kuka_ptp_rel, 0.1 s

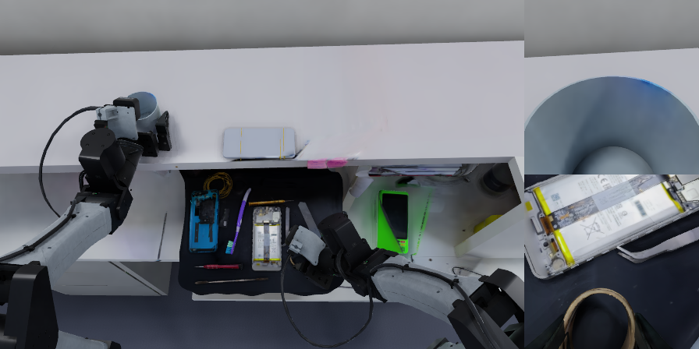R joints 37 90 31 2 -17 -23, 233 -76 169, 25 54 -80, 90 -43 -1, 41. L joints -5 93 51 32 0 0, 492 271 376, 98 -8 -19, -8 -100 0, 98. Camera 13 -7 1014, 46 3 -89, 1 -100 -2

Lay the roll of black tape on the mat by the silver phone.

R: PTP_REL {A1 0.20, A2 0.34, A3 0.01, A4 0.21, A5 -0.12, A6 -0.05}
R: GRIP(36.8)
L: GRIP(98.2)
